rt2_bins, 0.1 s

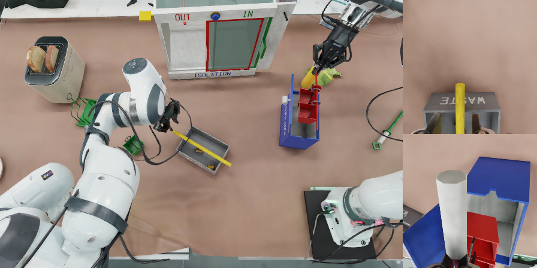R 460 -386 269, -51 36 -79, -20 -93 -29, 6. L 298 155 160, -10 -16 -98, 86 -51 0, 30. Camera -50 34 1037, 33 1 -94, -1 -100 -1

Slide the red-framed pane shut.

0 128 128 128 128 128 128 254 128 128 128 128 128 128 162
